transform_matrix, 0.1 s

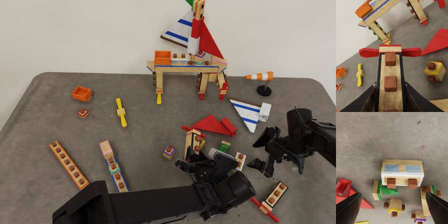R 370 -266 78, 26 42 -87, -89 45 -4, 75. L 345 -69 139, 94 22 -27, 2 -81 -58, 31. Camera 6 11 716, 65 0 -76, 2 -100 1
right matrix: -0.376 -0.890 0.258 0.370 -0.786 0.454 0.420 -0.266 -0.491 -0.045 -0.870 0.078; gripper: 0.075
left matrix: 0.345 0.020 0.938 0.345 -0.542 -0.812 0.217 -0.069 0.767 -0.583 -0.269 0.139; gripper: 0.031

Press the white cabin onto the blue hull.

right matrix: -0.384 -0.894 0.230 0.363 -0.772 0.447 0.452 -0.257 -0.507 -0.005 -0.862 0.075; gripper: 0.076
left matrix: 0.345 0.021 0.938 0.345 -0.542 -0.812 0.217 -0.069 0.767 -0.583 -0.269 0.139; gripper: 0.000
